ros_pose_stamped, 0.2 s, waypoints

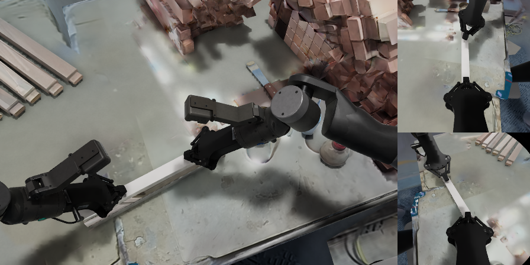R 427 -72 74, 33 66 -67, 89 -45 0, 0. L 419 79 73, 3 -72 -69, -100 -4 0, 0. Camera 125 59 766, 43 -22 -87, -46 -89 0
right_pose: {position: {x: 0.4267, y: -0.0720, z: 0.0740}, orientation: {x: -0.779, y: -0.480, z: -0.345, w: 0.211}}
right_gripper: {position: 0.0000}
left_pose: {position: {x: 0.4192, y: 0.0794, z: 0.0734}, orientation: {x: 0.663, y: -0.637, z: 0.285, w: 0.270}}
left_gripper: {position: 0.0000}

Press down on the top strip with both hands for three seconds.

right_pose: {position: {x: 0.4255, y: -0.0729, z: 0.0708}, orientation: {x: -0.776, y: -0.481, z: -0.349, w: 0.213}}
left_pose: {position: {x: 0.4185, y: 0.0805, z: 0.0692}, orientation: {x: 0.666, y: -0.637, z: 0.279, w: 0.269}}
